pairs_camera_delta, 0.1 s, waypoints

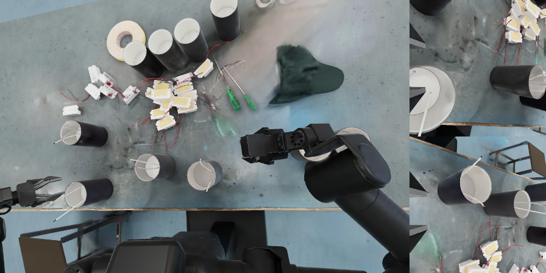R 123 38 629, -47 17 87, -12 -98 12, 36. L -557 191 826, 76 -15 63, 32 93 -16, 47. Camera 909, -21 -10 -97

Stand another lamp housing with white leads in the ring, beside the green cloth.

R: position x=-17 y=+3 z=+8 rotation rx=+0.5 ry=+0.8 rz=+2.0 grip=+1 | L: position x=+0 y=+1 z=+0 rotation rx=-0.2 ry=-0.1 rz=-0.4 grip=-1
